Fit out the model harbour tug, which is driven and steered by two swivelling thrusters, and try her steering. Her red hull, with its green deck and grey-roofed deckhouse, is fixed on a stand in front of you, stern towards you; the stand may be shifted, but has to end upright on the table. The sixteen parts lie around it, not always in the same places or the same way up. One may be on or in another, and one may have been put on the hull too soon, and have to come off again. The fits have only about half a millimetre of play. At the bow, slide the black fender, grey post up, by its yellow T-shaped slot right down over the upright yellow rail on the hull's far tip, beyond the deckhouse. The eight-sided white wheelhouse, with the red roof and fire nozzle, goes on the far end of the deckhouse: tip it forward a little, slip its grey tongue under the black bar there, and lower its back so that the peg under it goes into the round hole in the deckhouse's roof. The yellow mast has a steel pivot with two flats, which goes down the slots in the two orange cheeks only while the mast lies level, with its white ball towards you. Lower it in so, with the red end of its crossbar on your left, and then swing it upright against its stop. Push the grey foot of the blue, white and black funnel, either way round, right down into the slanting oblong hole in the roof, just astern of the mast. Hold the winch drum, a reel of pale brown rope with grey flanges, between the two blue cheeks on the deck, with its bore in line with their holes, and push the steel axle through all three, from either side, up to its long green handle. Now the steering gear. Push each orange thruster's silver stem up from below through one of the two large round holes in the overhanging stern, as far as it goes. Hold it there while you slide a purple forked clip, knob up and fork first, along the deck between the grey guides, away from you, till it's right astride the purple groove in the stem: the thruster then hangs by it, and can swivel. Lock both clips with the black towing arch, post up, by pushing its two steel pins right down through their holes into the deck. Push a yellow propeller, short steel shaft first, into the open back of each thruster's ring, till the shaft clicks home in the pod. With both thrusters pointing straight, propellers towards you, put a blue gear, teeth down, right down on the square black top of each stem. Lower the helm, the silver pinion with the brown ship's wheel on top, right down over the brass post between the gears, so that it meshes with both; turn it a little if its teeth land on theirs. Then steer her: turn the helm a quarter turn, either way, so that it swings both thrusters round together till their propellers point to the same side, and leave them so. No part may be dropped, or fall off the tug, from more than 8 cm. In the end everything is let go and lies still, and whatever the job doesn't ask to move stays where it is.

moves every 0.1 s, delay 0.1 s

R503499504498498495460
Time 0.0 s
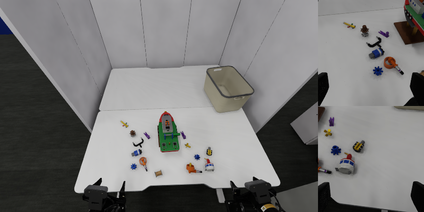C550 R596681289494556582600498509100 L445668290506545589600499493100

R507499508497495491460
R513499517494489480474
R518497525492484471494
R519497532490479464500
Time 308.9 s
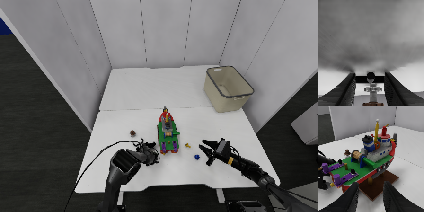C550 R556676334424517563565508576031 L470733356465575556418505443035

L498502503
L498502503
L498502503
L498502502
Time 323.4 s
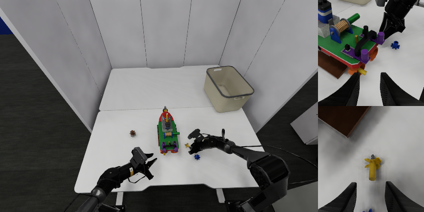C550 R552716349463586536581511557036 L492682324571540557564497423026

R496518504
R497513501
R497511500
R498511499
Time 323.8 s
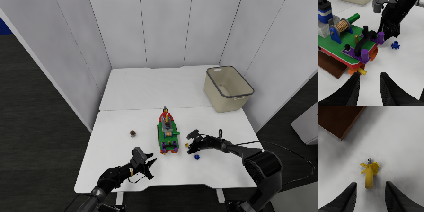C550 R552721351463585537582511557036 L492682324571540558564497423026

R498511499
R498511499
R498508499
R498508498
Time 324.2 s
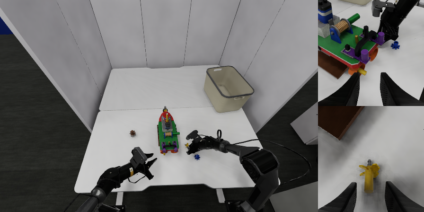C550 R551723352463585537582511557036 L492681324571540558564497423026

R498508499
R499507499
R499505498
R500502498
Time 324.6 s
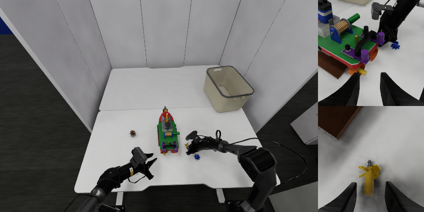C550 R550725352463585537582511557036 L492681324571540558564497423026

R500502498
R500502498
R500502498
R500502497
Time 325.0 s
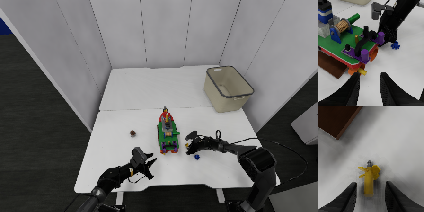C550 R550726352463585537582511557036 L492681324571540558564497423026

R500501498
hold
hold
hold
